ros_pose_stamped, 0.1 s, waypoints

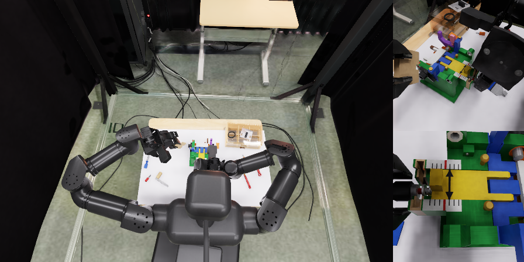R 299 8 73, 18 29 -94, -3 -96 -30, 35. L 390 148 255, 20 -56 -81, -40 70 -59, 23. Camera -88 36 1337, 46 1 -89, 3 -100 1
right_pose: {position: {x: 0.2992, y: 0.0083, z: 0.0729}, orientation: {x: -0.985, y: 0.026, z: -0.086, w: 0.148}}
right_gripper: {position: 0.0354}
left_pose: {position: {x: 0.3898, y: 0.1482, z: 0.2551}, orientation: {x: -0.229, y: 0.922, z: -0.311, w: 0.029}}
left_gripper: {position: 0.0235}

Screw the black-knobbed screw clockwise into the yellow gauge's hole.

right_pose: {position: {x: 0.3007, y: 0.0130, z: 0.0759}, orientation: {x: -0.995, y: 0.010, z: -0.088, w: 0.035}}
right_gripper: {position: 0.0367}
left_pose: {position: {x: 0.3894, y: 0.1491, z: 0.2554}, orientation: {x: -0.228, y: 0.922, z: -0.310, w: 0.029}}
left_gripper: {position: 0.0000}
